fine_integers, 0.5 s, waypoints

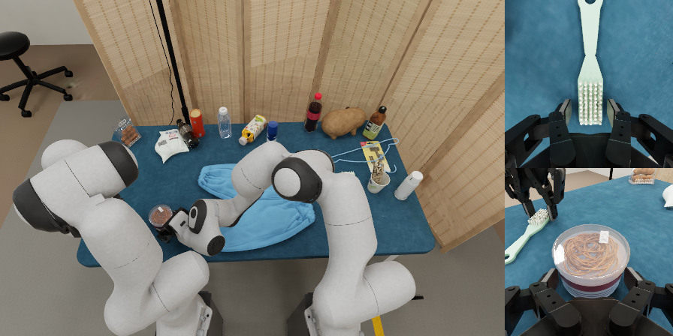R 324 363 32, 49 69 -53, 82 -57 2, 82. L 335 572 23, 0 -1 -100, -66 75 -1, 46. Camera -154 27 1102, 57 0 -82, 1 -100 1
32364,36304,3244,-21442,-11350,-11921,8227,33453,57214,2321,-11006,29411,-94,4581

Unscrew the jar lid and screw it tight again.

30558,37084,2556,-21397,-11357,-11616,4309,33495,55866,10292,-10149,29728,-69,4595
